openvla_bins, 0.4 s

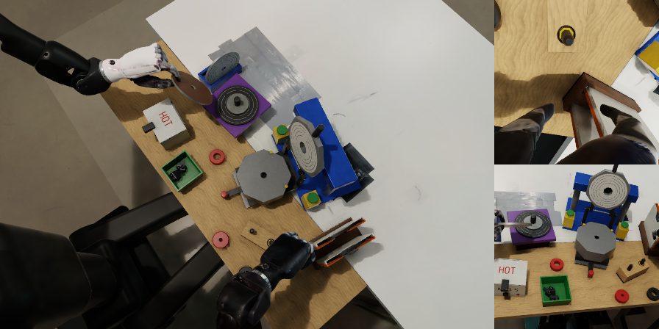R 107 202 778, 29 21 93, 42 -90 8, 44, tips -19 77 183, -19 137 191, -27 87 128, -44 92 126, -64 97 121. L -169 -202 824, 78 37 50, 62 -47 -63, 6, tips -2 110 161, -4 144 167, 13 111 115, 30 104 112, 46 110 111. Camera 917, -1 -27 -96

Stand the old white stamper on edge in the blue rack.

128 128 128 128 128 128 124 128 128 128 128 128 128 128 128 128 128 128 128 128 128 128 112 116 134 176 138 134 0 128 128 128 128 128 128 128 128 128 128 128 128 128 128 128
